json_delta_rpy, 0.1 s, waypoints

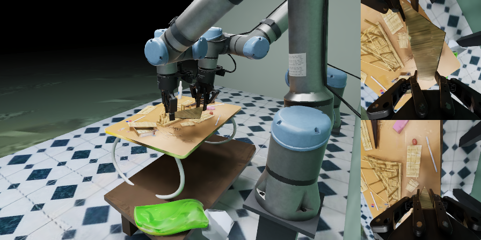R 427 13 96, 10 2 -99, -99 3 -10, 29. L 482 163 91, -2 -4 -100, -82 57 0, 49. Camera -67 852 441, 54 -75 -39, -81 -58 0

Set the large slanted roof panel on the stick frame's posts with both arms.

{"right": {"position": {"x": 26.8, "y": -11.5, "z": 5.0}, "rotation": {"roll": 0.5, "pitch": 1.7, "yaw": 6.4}, "grip": 0.00}, "left": {"position": {"x": 9.1, "y": -5.8, "z": 6.0}, "rotation": {"roll": -0.5, "pitch": 2.1, "yaw": 6.3}, "grip": 0.10}}
